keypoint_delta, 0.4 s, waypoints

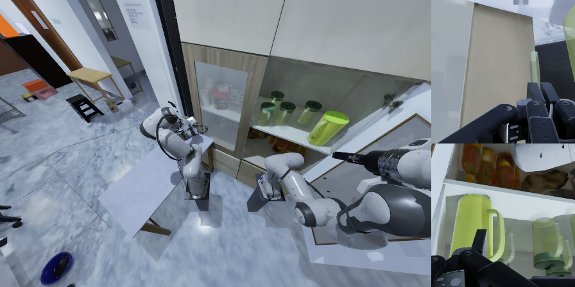R 521 443 280, 18 76 62, -96 0 28, 89. L -238 945 1003, 16 73 66, -97 0 23, 7. Camera 1104, -1 78 63, 100 1 0

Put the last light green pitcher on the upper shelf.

R500500500500500500500500500 L525391435548497492530498486
